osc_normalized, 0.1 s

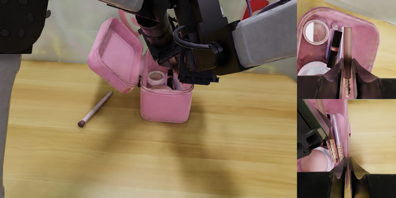R 385 -78 106, 82 -3 -57, -4 -100 0, 5. L 453 -34 94, 61 -21 -77, 23 -87 42, 13. Camera -92 -4 458, 74 4 -67, 7 -100 1

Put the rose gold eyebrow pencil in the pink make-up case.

[0.000, 0.000, 0.000, 0.000, 0.000, 0.000, 1.00, 0.000, -0.002, 0.001, 0.000, 0.000, 0.000, 1.00]
